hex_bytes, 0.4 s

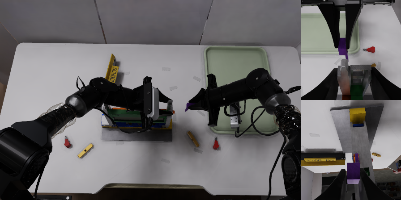R 143 757 284, -66 75 2, -8 -5 -100, 14. L 60 732 268, 87 49 -1, -1 0 -100, 36. Camera 929, 1 93 37, 100 -1 0

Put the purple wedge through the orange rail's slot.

7488248467FD84379EFFF8008008008007F9800FFF
